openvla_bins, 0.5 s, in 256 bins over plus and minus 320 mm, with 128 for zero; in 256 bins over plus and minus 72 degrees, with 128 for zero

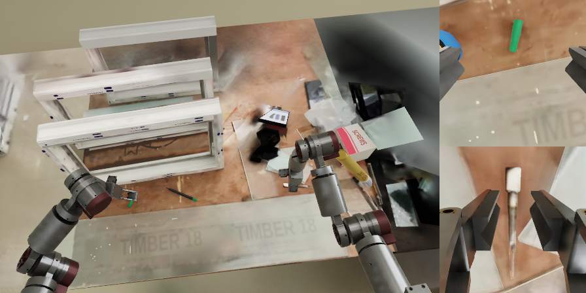R 272 137 1273, 11 36 92, 7 -93 36, 28. L -347 178 1182, 4 27 96, 99 8 -6, 81. Camera 1226, -2 -49 -87

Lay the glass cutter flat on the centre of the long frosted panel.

127 128 129 127 128 128 83 128 128 128 128 128 128 254
